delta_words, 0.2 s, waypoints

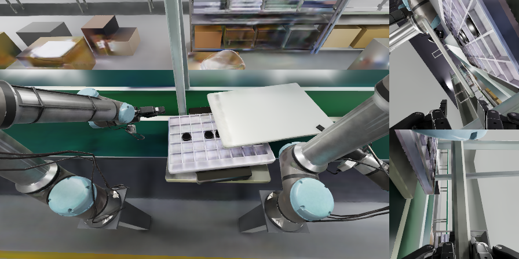R 535 551 405, -56 -3 83, 3 -100 -1, 21. L -160 537 517, 98 0 20, -11 84 53, 47. Camera 744, -1 80 60, 100 1 0

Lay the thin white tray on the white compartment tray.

R left 22 down 1 away 3 ccw 2 close 20 L right 23 down 5 tipnear 6 ccw 4 tipright 1 open 1
